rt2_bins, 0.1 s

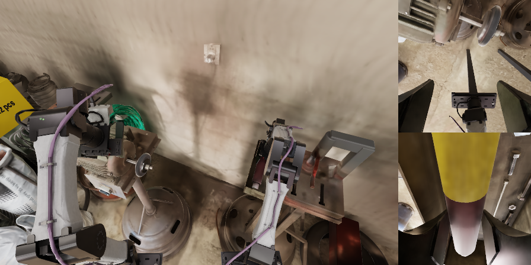R 435 -349 965, 14 7 -99, -40 -91 -12, 43. L 269 256 1309, 47 -1 -88, 0 -100 1, 87. Camera -92 -43 1823, 65 1 -76, -1 -100 -2

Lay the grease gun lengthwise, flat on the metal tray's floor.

0 128 128 128 128 128 128 195 128 128 128 128 128 128 0
